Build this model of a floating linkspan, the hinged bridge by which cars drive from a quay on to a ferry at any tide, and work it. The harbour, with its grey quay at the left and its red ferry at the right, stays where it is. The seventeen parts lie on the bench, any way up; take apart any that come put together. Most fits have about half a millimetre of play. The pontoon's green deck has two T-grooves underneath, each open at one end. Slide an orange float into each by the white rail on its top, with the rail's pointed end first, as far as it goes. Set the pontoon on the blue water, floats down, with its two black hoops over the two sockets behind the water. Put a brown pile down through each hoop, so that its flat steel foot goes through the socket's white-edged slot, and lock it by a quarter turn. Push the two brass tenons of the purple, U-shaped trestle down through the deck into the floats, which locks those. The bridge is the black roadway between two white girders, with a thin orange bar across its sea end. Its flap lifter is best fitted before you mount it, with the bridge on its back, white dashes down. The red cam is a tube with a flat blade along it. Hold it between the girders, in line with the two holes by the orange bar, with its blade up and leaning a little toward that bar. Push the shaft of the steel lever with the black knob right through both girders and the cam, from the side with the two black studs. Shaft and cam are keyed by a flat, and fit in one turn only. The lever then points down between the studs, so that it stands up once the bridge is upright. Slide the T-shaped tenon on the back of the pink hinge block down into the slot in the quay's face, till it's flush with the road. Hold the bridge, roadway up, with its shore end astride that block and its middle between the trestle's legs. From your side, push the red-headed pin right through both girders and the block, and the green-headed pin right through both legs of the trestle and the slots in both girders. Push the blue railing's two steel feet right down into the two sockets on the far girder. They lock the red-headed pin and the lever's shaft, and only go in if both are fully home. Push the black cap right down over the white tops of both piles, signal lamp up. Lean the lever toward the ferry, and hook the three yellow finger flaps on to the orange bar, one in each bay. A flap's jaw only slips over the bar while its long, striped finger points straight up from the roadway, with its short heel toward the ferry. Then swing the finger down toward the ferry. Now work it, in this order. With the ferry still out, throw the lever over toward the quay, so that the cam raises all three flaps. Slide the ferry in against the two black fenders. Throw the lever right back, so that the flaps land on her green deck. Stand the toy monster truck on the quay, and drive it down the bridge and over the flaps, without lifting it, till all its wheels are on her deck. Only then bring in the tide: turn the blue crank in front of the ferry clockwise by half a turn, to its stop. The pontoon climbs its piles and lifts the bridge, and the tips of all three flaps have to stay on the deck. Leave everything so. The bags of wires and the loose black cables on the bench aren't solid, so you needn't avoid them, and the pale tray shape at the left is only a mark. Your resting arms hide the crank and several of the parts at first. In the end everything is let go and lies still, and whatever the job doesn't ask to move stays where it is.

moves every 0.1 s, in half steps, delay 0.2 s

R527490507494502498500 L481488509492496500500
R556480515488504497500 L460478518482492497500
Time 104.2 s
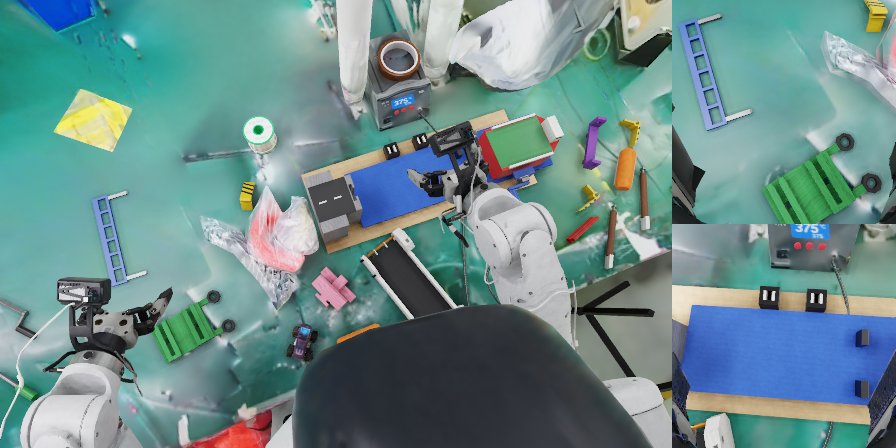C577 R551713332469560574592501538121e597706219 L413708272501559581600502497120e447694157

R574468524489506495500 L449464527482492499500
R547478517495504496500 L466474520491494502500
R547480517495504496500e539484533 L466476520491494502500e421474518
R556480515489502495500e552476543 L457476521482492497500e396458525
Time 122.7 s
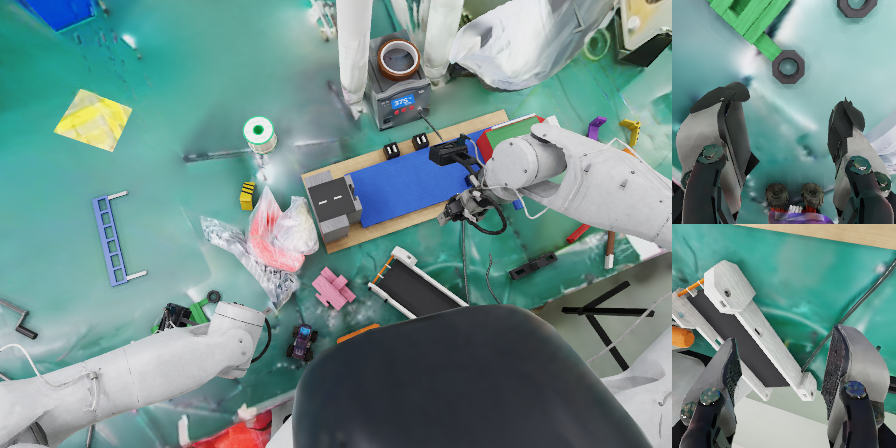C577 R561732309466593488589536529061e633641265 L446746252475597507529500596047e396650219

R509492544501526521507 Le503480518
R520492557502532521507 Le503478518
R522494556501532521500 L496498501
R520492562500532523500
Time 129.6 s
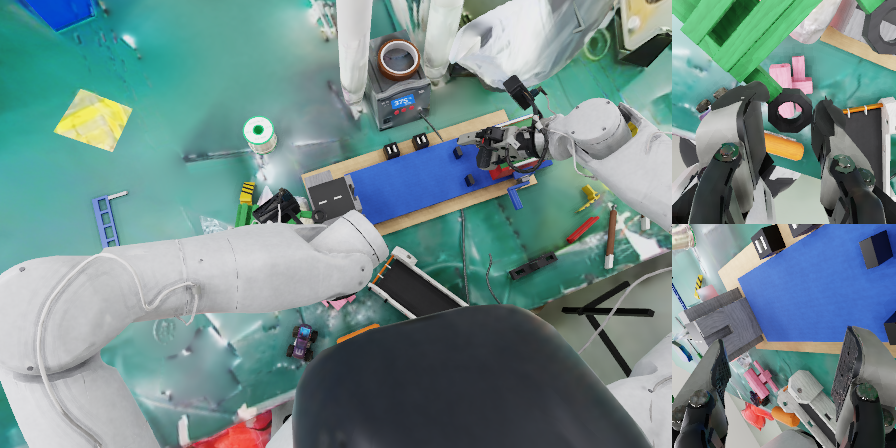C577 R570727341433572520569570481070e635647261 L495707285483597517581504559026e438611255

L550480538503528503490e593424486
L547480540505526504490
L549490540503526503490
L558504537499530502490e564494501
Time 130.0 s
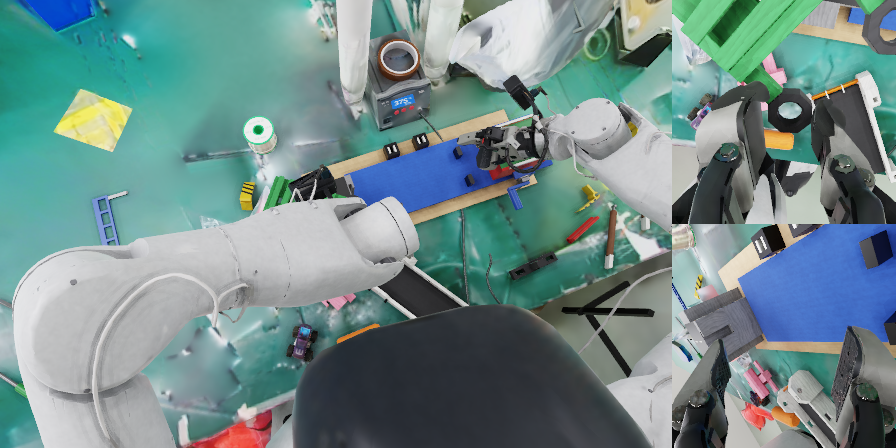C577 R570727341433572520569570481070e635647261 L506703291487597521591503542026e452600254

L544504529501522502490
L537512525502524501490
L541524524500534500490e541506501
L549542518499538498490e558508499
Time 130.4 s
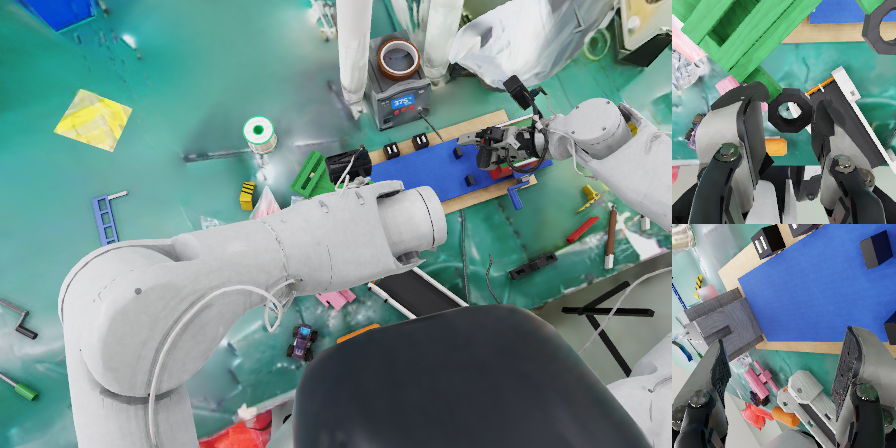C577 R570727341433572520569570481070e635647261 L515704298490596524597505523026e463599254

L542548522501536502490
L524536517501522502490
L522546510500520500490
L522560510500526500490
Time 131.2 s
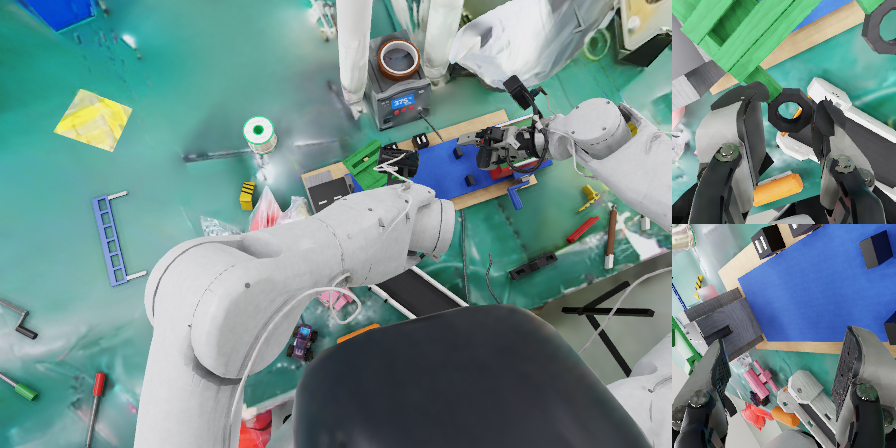C577 R570727341433572520569570481070e635647261 L529723303500596527598505480026e476610257

L510564494498520499490
L507570498500520500490e492568512
L505570495498518501490e486576513
L506550491496508499490
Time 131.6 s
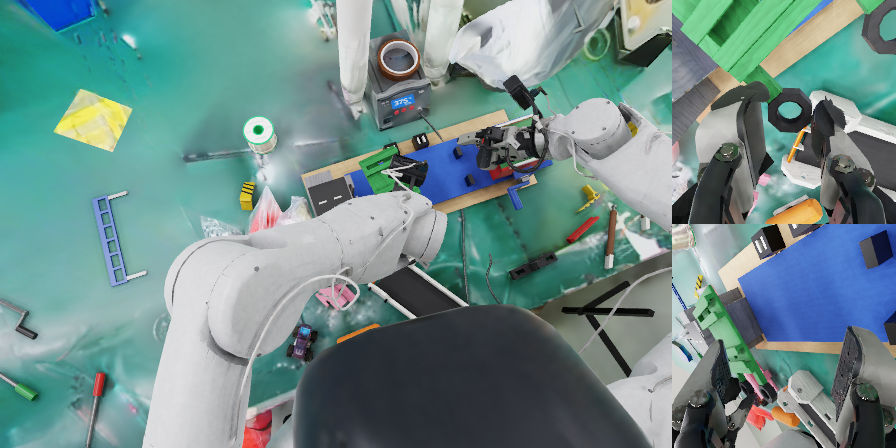C577 R570727341433572520569570481070e635647261 L532736303505596527593505463026e476621260

L507538496499506498490
L503538497500506500490
L499536498e485548502
L502528499500504500490e479548502
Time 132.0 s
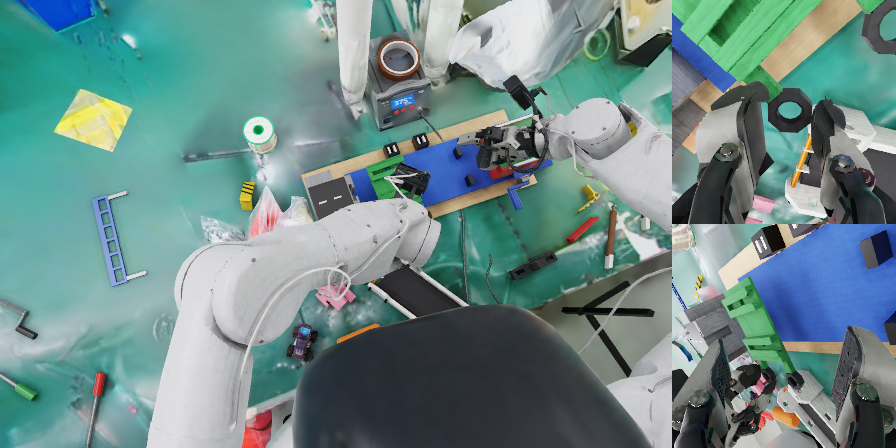C577 R570727341433572520569570481070e635647261 L533744302507597525591504459026e474630261

L504524495
L503520497
L501516498
L500514500e488528499
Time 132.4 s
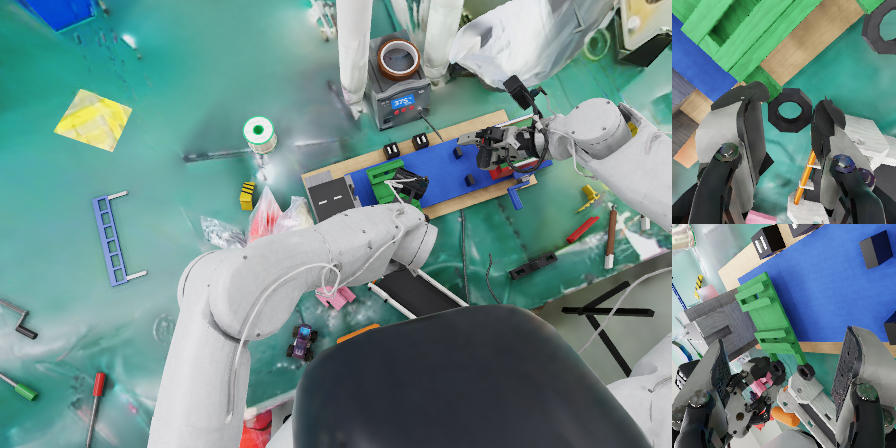C577 R570727341433572520569570481070e635647261 L533749302507597525591504458026e472637261

L500514500e486532498
L503516497
L503512497
L501506498
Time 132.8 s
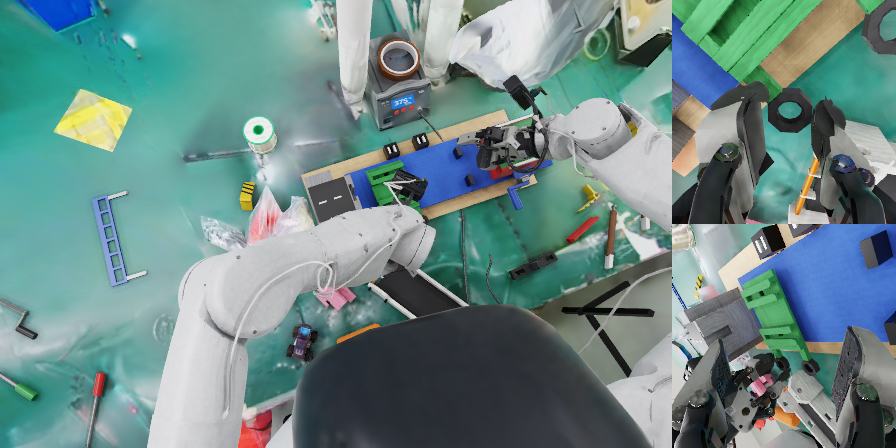C577 R570727341433572520569570481070e635647261 L533752302507597525590504458026e471642261

Le494510498
Le494510498
hold
hold
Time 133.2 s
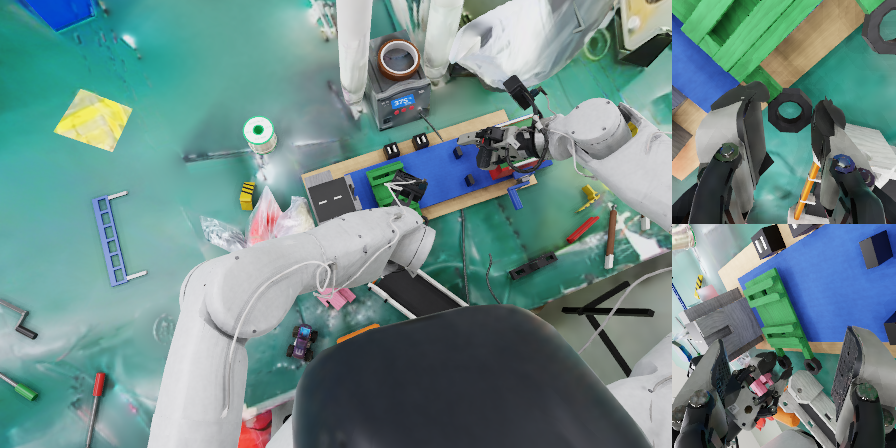C577 R570727341433572520569570481070e635647261 L533753302507597525590504457026e471643261

hold
hold
L499506502
L500510500501502498490
L500510500
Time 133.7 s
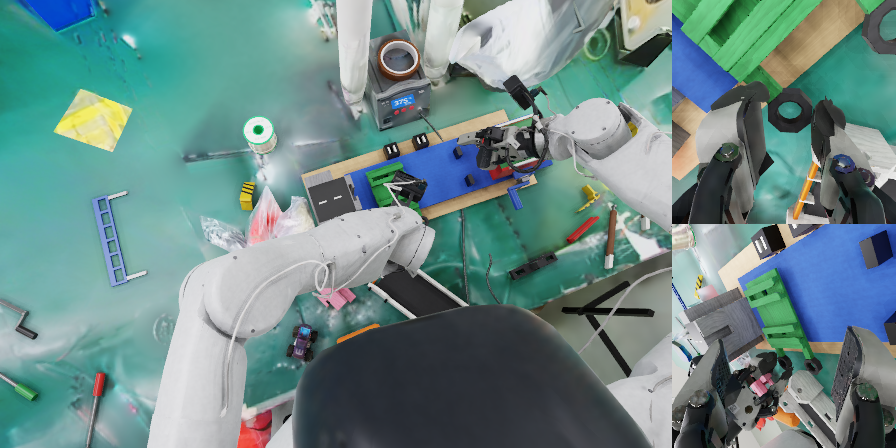C577 R570727341433572520569570481070e635647261 L533753302508597525590504458026e470644261

L500510500
L499508502e490524497
L499504502e488520497
L501502496
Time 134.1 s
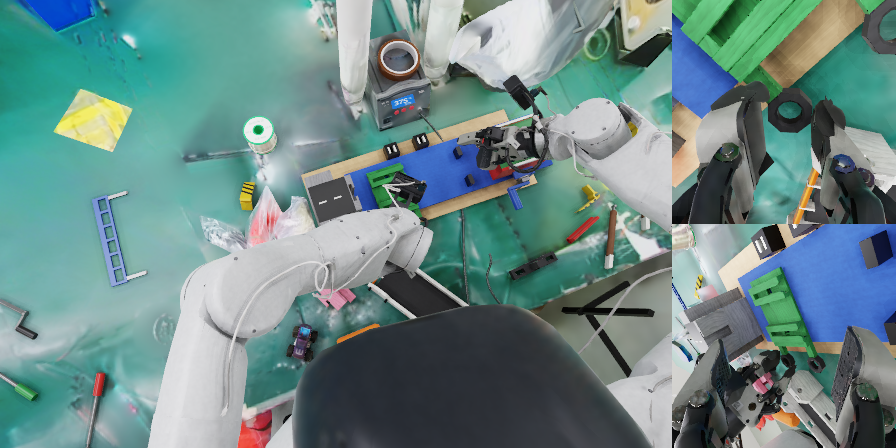C577 R570727341433572520569570481070e635647261 L533755302508596525590504456026e470645260

hold
hold
hold
L498500499500500500515
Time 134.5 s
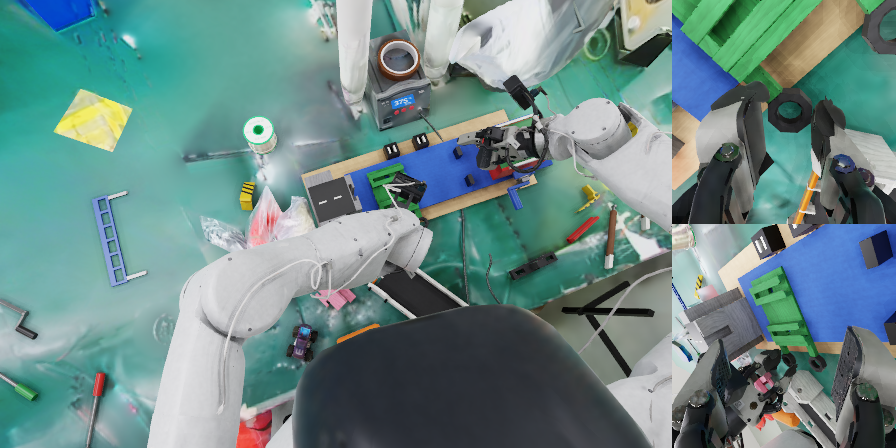C577 R570727341433572520569570481070e635647261 L533755302509596525590503457026e469647260

L500500500500500500515
L500500500500500500513
hold
hold
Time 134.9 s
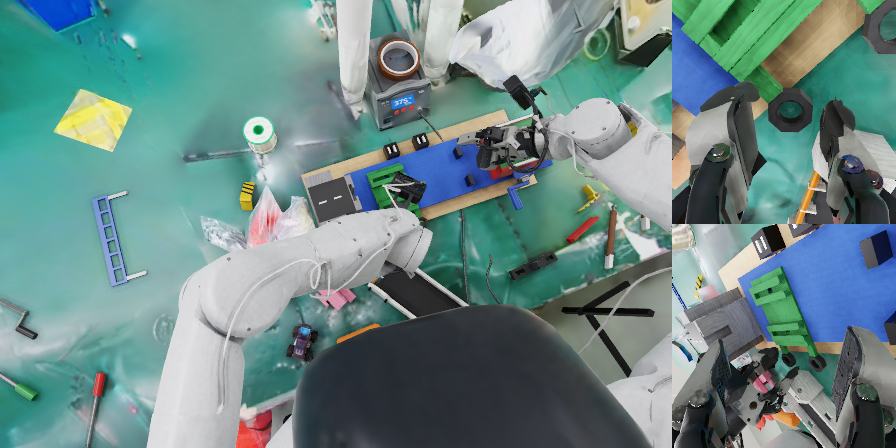C577 R570727341433572520569570481070e635647261 L533755302509597525590503457038e469647260

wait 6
R527488499499500487500 L499482496
R556476499499502475500 L496464491
R549472501499502479500 L498464493
R540478498499500479495 L498454493
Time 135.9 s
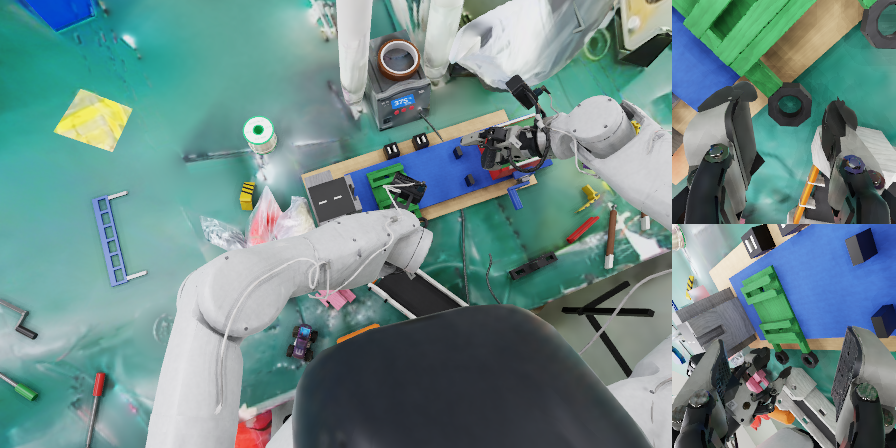C577 R576726341440578519575563480070e636646260 L533752301508597525590503457039e467645261

R542484497497498474495 L497436489e469470506
R538482498498500477500 L498434491e467472506
R548484499499500475500 L504440507500494494506
R564486495497500472500 L506440524497490489506
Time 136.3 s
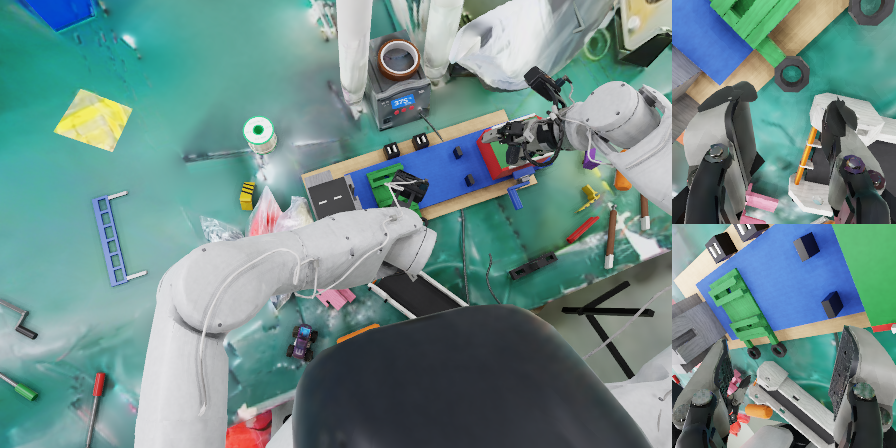C577 R584722341454587518584549479066e638642258 L532741299508597525590503457039e462640262

R554486498498500477500 L503450528497490489500
R550490499498500477494 L501456542498486485507
R555494496498500470494 L500458552496480478507
R542496497498500477500 L497466547497482482505
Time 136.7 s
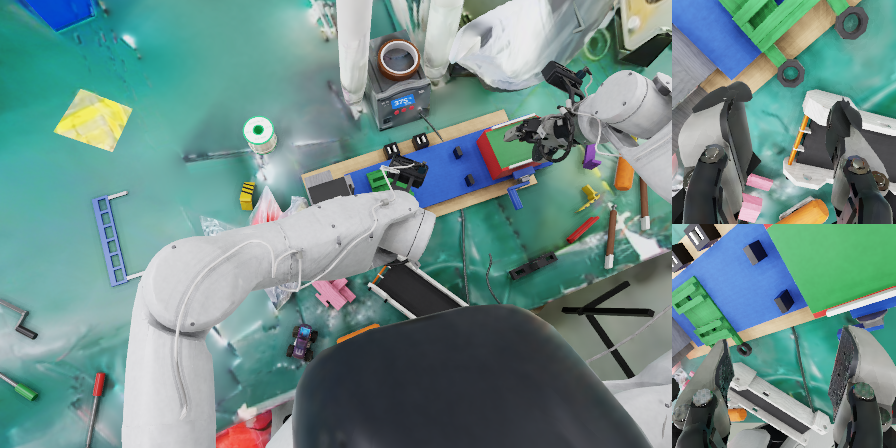C577 R597720340471594516592532478064e639640257 L533731304514596523593495464047e457636262

R536498497498498479500 L494468546496484484508
R547504496497500472500 L493462550495482480507
R538504498498500477500 L486466552498482483505
R545508496498498479494 L480468549498482483509
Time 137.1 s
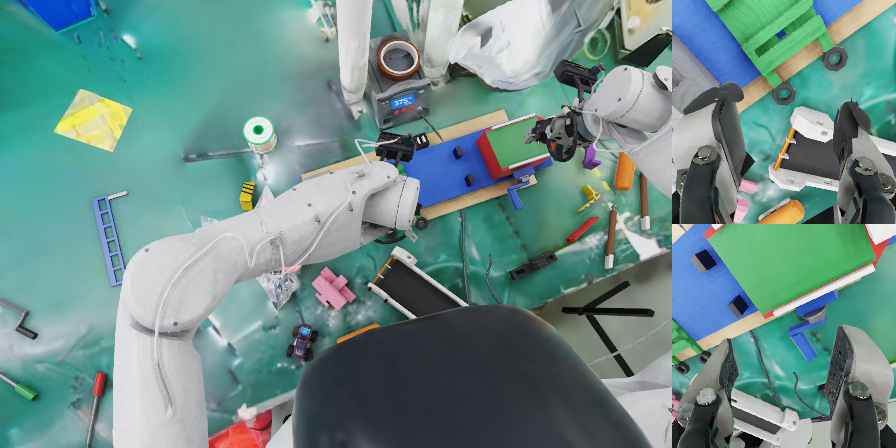C577 R607720339490598515596513476060e639639257 L532724314524594523595481477057e453636262

R561512496497500474494e497510503 L480464550497482481509
R561512496497502474500e497510503 L475466553497482482505
R549516497496500476500 L474466551496482484505
R545516496497500474500 L470464550497482482505
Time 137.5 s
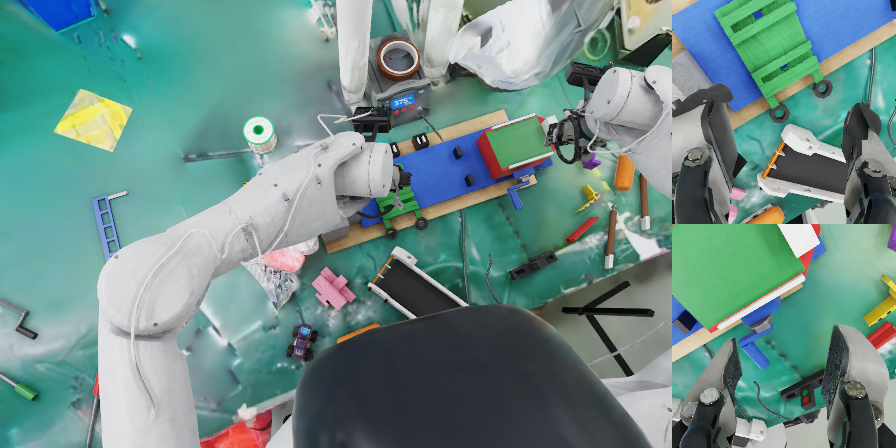C577 R617721339505599513597498476055e638639258 L528718323531592524595471487065e448637261

R540516497496500476500 L465464553499482481500e471514492
R542520497496500476500 L459468551498482483500e469516492
R549522497497500474500 L458468549498482483500
R551526495495500474500 L455466550498482483500
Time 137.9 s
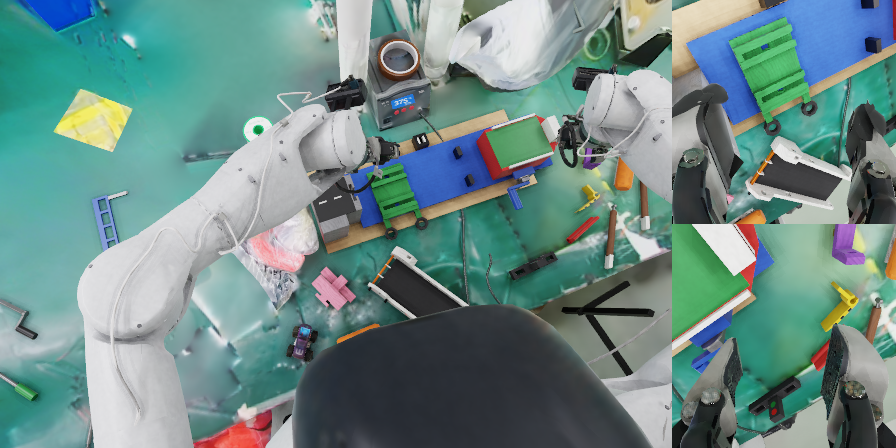C577 R626724339522597511595481476055e637640260 L522711333539588527592460500070e443638260

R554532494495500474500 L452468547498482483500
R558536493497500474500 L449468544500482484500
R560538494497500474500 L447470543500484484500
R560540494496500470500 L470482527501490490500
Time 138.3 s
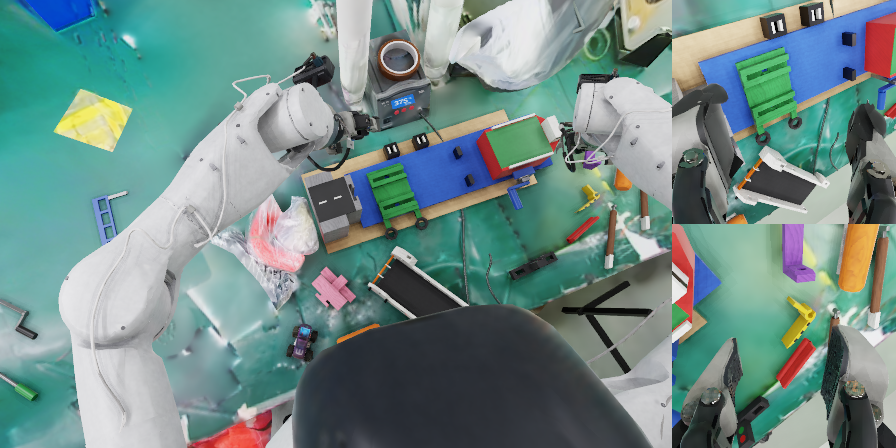C577 R638729338541591509589462477055e634642264 L511704343546583532585448512070e438639259

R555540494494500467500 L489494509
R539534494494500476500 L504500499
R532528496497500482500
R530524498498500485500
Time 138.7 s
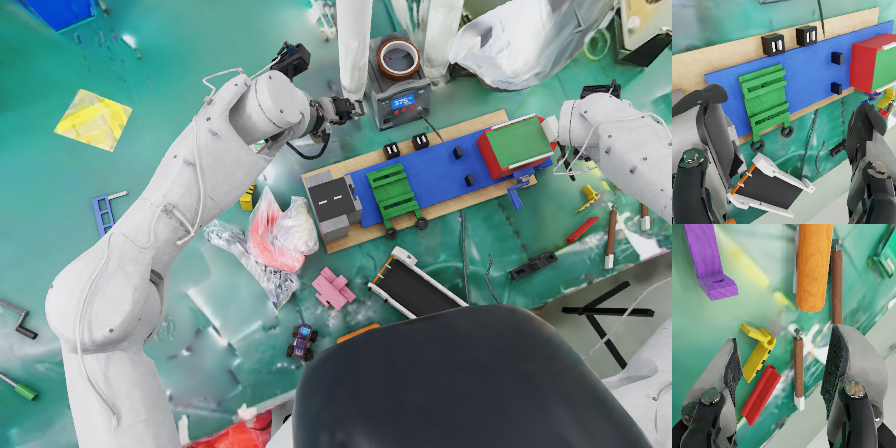C577 R649736337558581506580444477055e630645268 L507702346548581534582445516070e436639258

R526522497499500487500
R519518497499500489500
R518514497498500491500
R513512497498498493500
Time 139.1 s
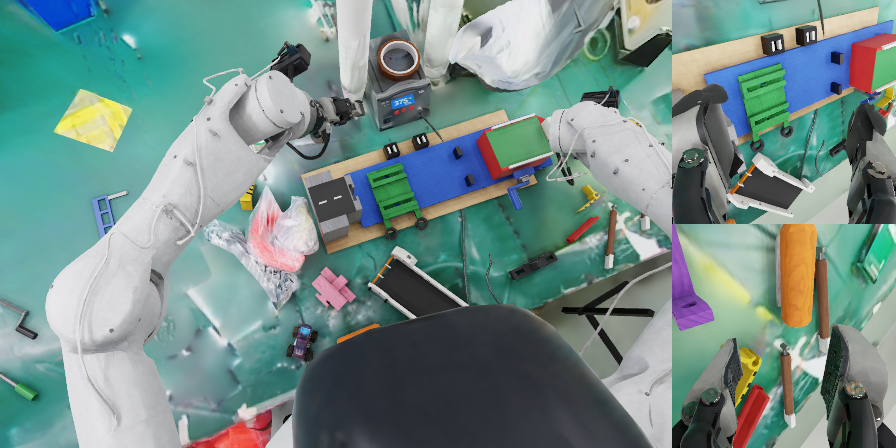C577 R654740337565576506575438477055e627647270 L507702346548581534582445516070e436639258

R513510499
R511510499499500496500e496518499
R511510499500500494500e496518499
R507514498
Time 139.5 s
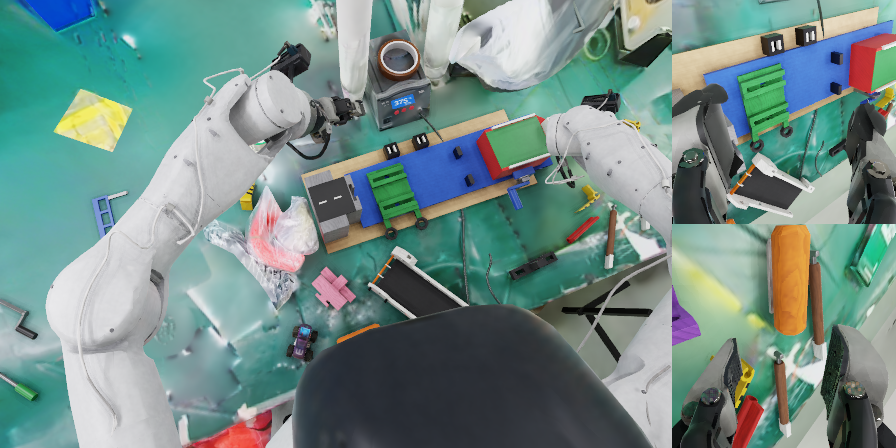C577 R657742337568573506572435478055e626649271 L507702346548581534582445516070e436639258

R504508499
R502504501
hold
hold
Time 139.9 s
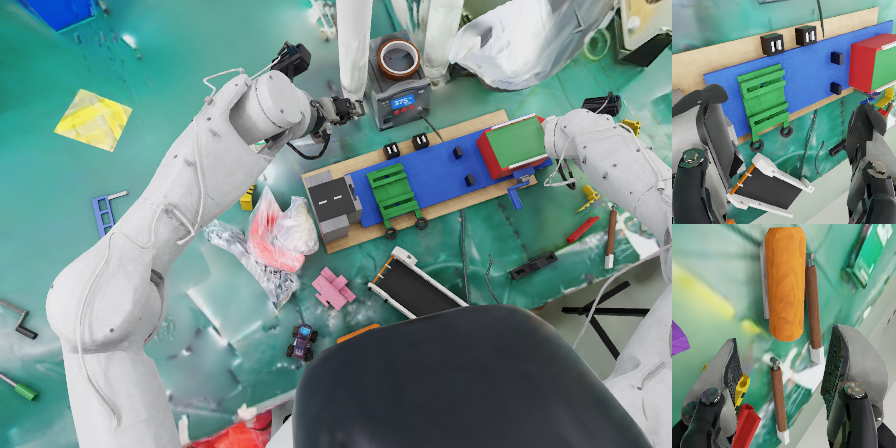C577 R658743337569572505571433478055e627651270 L507702346548581534582445516070e436639258

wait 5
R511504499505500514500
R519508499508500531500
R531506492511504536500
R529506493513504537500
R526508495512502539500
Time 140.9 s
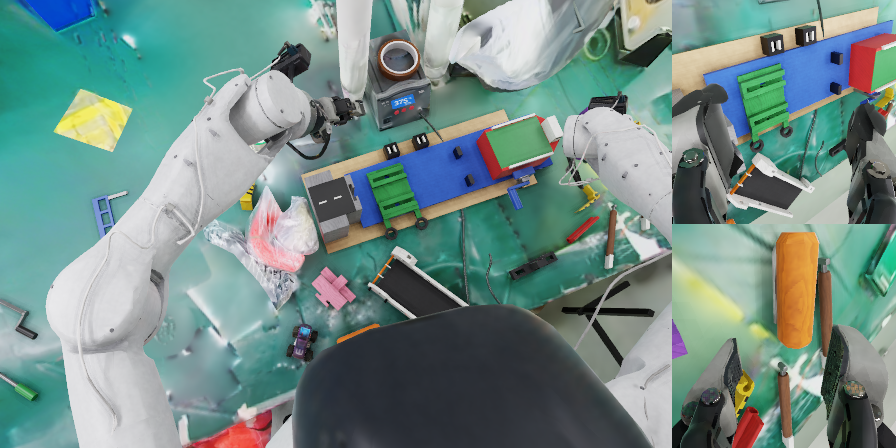C577 R660745337555583509582448475055e631650265 L507702346548581534582445516070e436639258

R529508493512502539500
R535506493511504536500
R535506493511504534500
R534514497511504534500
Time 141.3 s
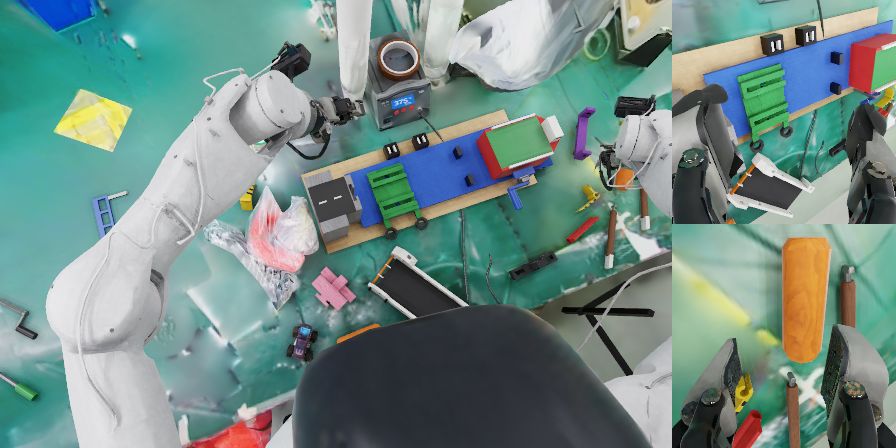C577 R663747337529594517593476472055e637649258 L507702346548581534582445516070e436639258

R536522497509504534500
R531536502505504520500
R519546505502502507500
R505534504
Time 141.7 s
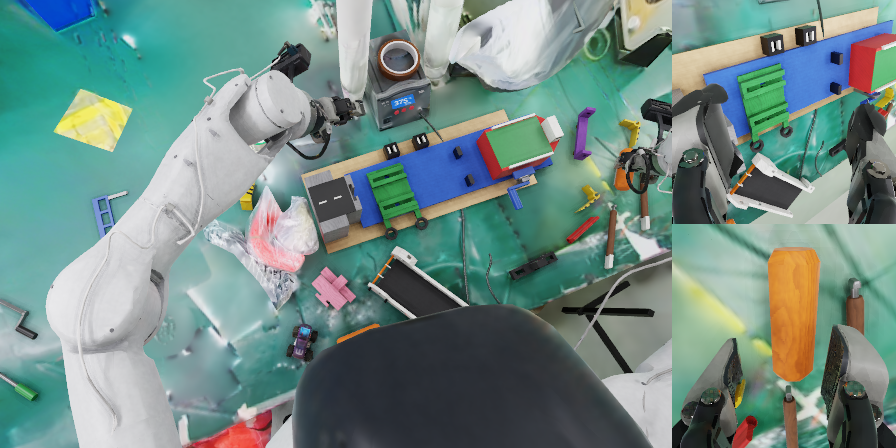C577 R669751337508597523595500469055e636652258 L507702346548581534582445516070e436639258

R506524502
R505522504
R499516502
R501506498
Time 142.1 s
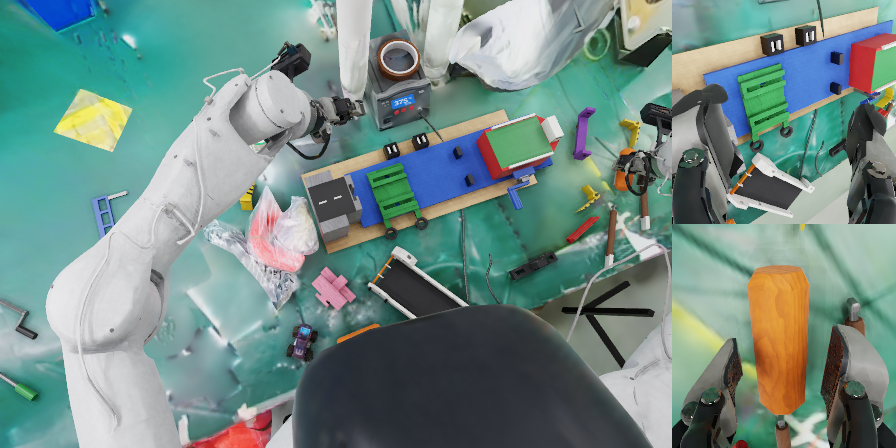C577 R670758338506597524595501470055e631657263 L507702346548581534582445516070e436639258

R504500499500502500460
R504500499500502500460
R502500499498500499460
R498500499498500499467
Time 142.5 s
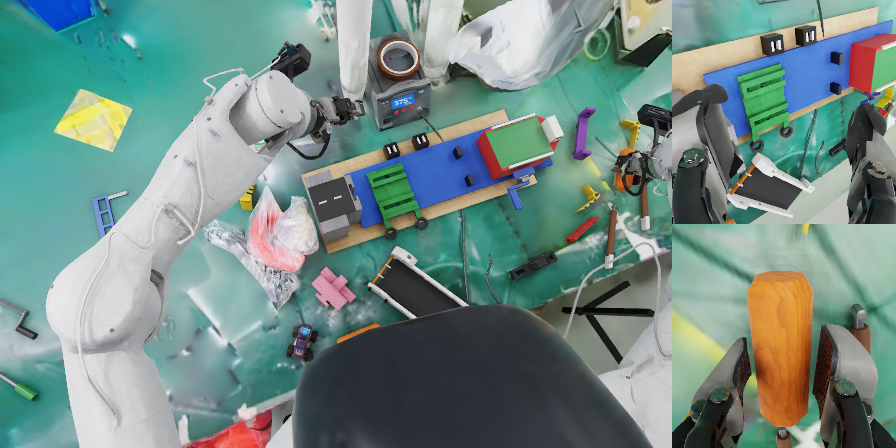C577 R670758338507597524595501469035e630659264 L507702346548581534582445516070e436639258

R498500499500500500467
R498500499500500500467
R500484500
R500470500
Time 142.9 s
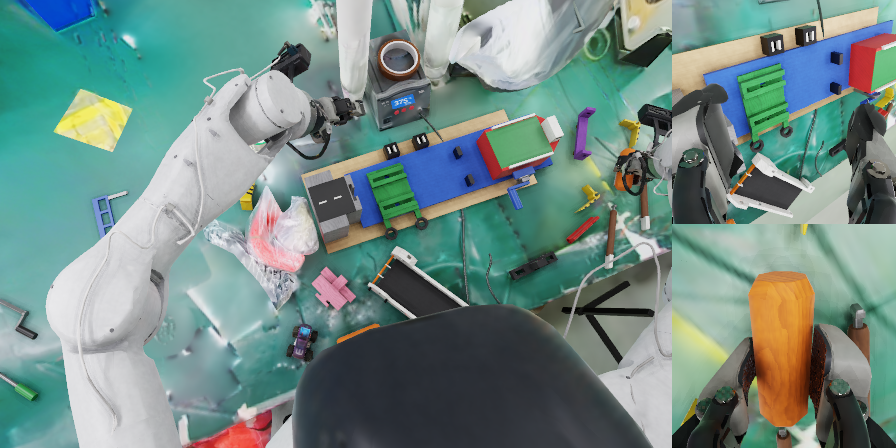C577 R670758338507597523595501469035e630658263 L507702346548581534582445516070e436639258

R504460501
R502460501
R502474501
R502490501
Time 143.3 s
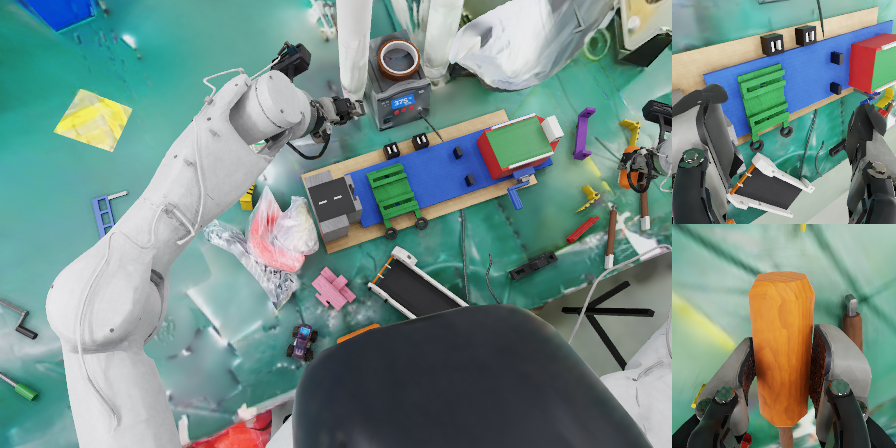C577 R670752338507597523595501469035e633654261 L507702346548581534582445516070e436639258

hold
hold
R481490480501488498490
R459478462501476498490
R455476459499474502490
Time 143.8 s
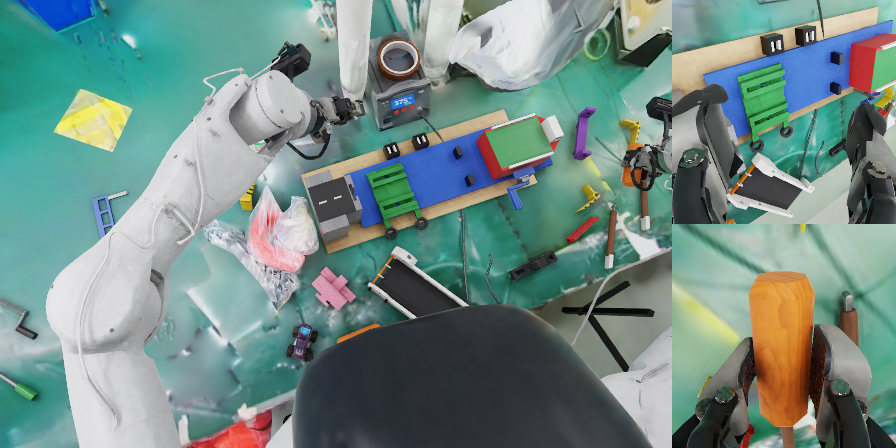C577 R668750337507597523596500472035e636651257 L507702346548581534582445516070e436639258

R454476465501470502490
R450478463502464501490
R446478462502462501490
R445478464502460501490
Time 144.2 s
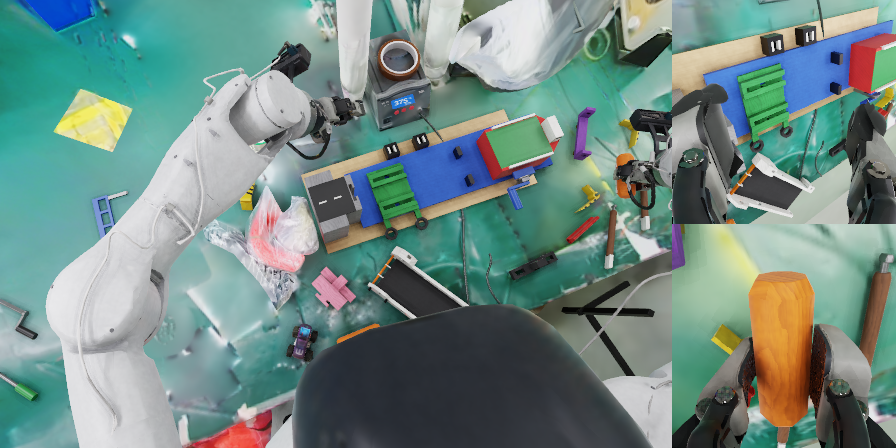C577 R660746330502597524600500491035e643645248 L507702346548581534582445516070e436639258

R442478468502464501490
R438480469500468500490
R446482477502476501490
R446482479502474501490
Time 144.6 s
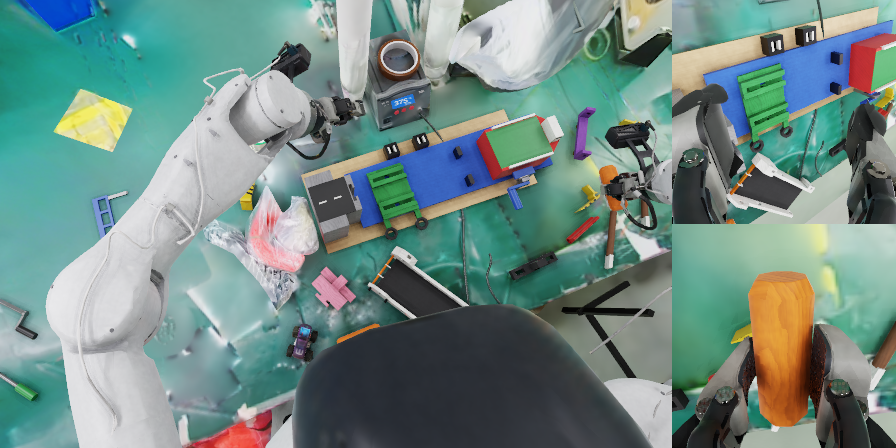C577 R647742322495597524598499521035e647641238 L507702346548581534582445516070e436639258

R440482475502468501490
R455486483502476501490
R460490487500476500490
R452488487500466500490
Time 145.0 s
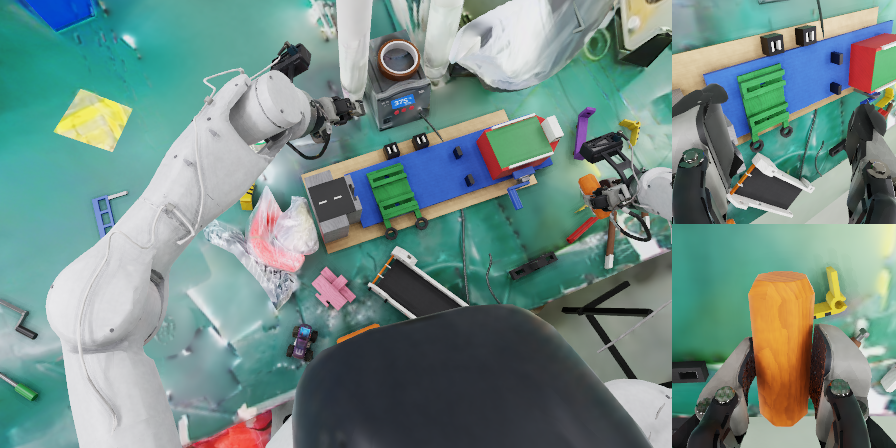C577 R637740317491597523592500539035e648640234 L507702346548581534582445516070e436639258

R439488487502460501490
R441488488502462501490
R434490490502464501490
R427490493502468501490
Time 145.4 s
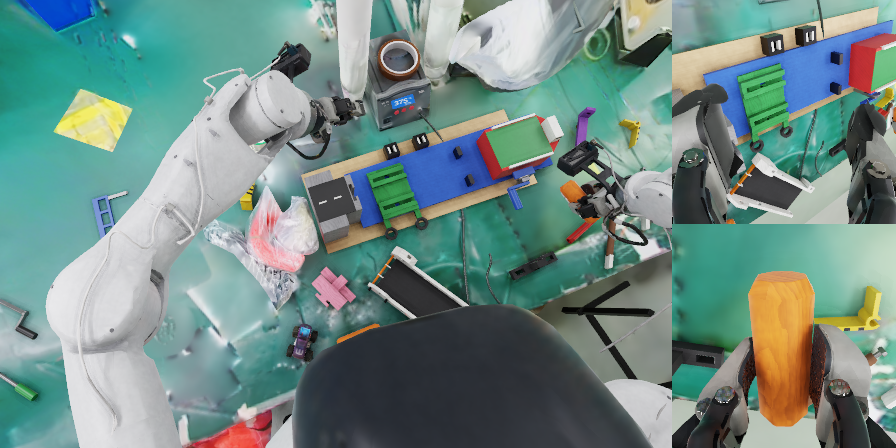C577 R626738314486597520579499561035e648639233 L507702346548581534582445516070e436639258

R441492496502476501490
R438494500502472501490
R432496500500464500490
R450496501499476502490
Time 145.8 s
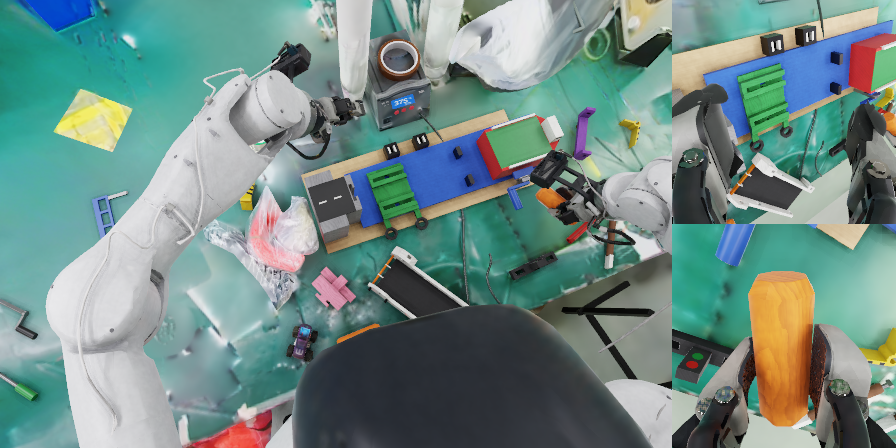C577 R615737312482597517565498576035e648640234 L507702346548581534582445516070e436639258

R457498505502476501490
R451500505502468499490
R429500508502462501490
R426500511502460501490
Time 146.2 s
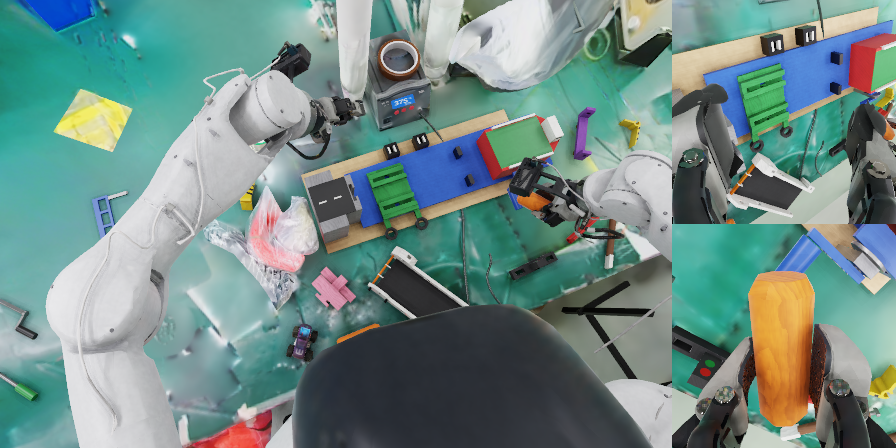C577 R606737312480597513550499587035e647641238 L507702346548581534582445516070e436639258

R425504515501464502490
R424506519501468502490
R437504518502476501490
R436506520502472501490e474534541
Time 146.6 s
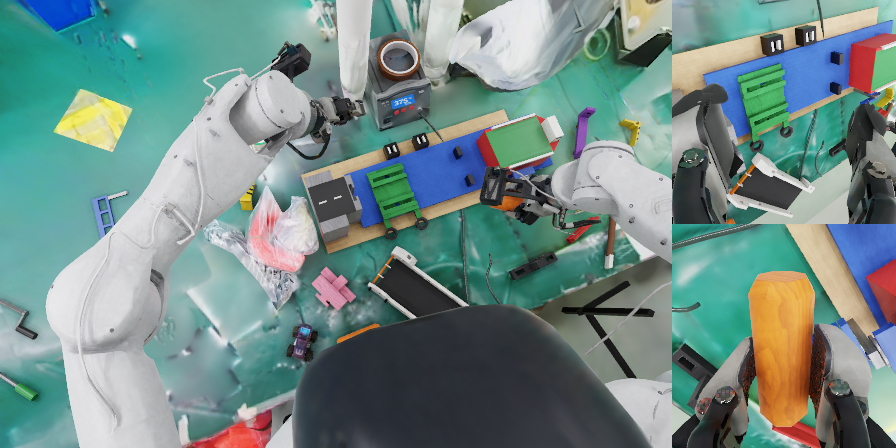C577 R590739314477597507522498597035e643645248 L507702346548581534582445516070e436639258

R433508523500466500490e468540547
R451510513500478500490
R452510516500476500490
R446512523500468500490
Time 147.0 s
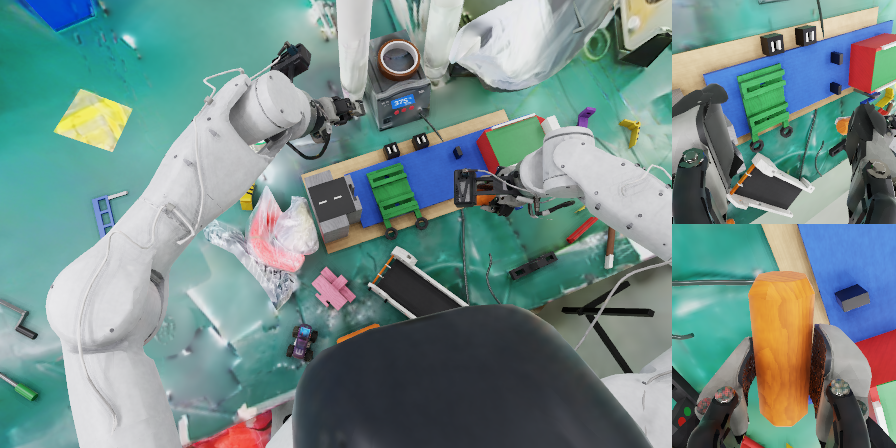C577 R577740317475597503503498600035e637650257 L507702346548581534582445516070e436639258

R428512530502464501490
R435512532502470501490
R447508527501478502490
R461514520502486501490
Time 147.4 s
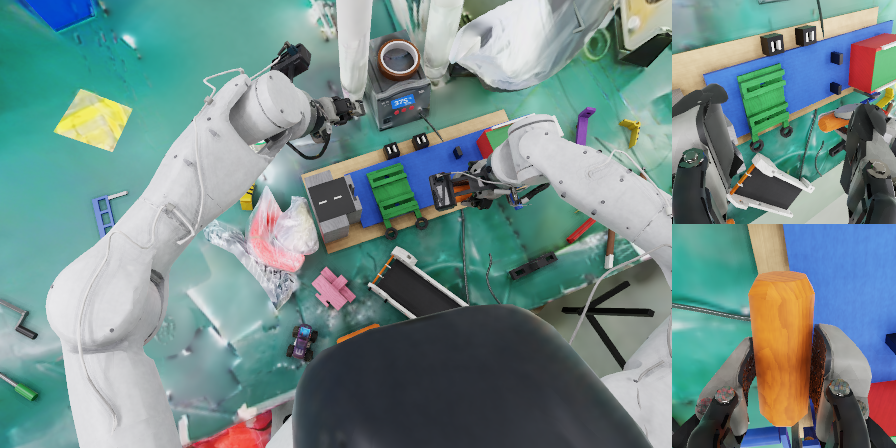C577 R566743321476597497479498598035e630654265 L507702346548581534582445516070e436639258

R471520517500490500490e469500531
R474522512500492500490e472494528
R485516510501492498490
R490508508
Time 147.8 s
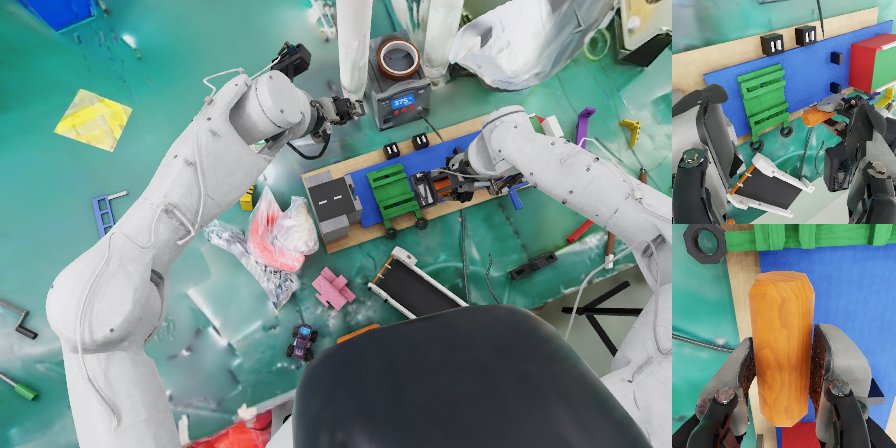C577 R559747324477597495471497596035e624656271 L507702346548581534582445516070e436639258

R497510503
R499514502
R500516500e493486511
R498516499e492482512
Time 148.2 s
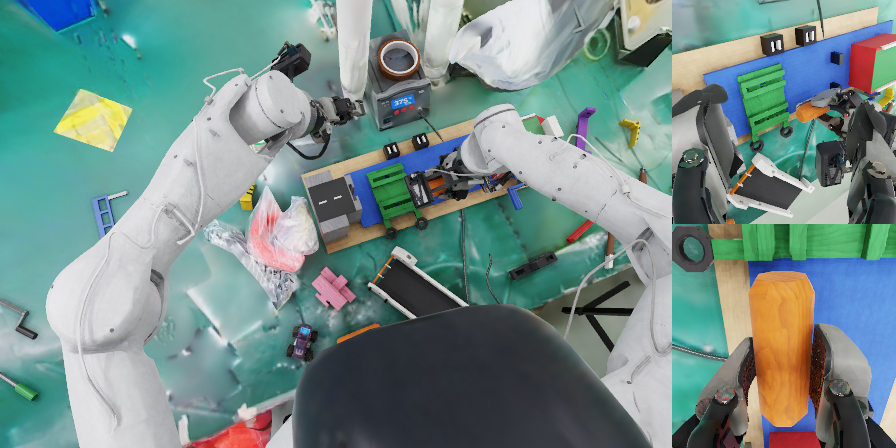C577 R558749325477597495469497595035e621656273 L507702346548581534582445516070e436639258

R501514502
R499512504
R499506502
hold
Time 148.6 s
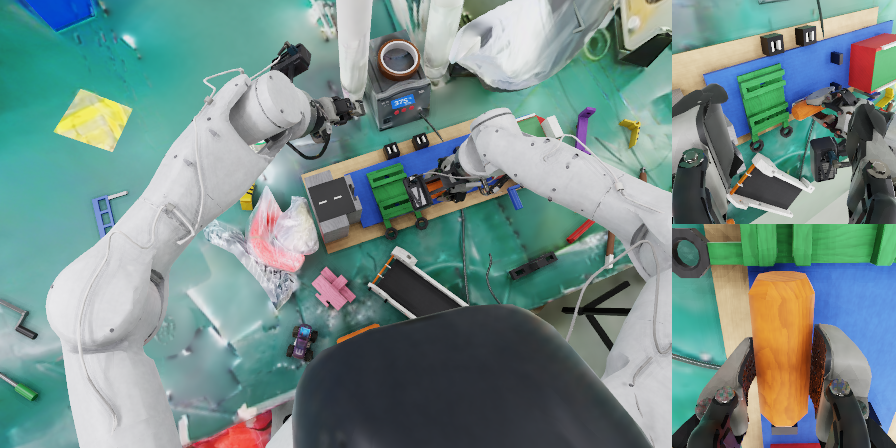C577 R558751325477597495468497595035e620655275 L507702346548581534582445516070e436639258

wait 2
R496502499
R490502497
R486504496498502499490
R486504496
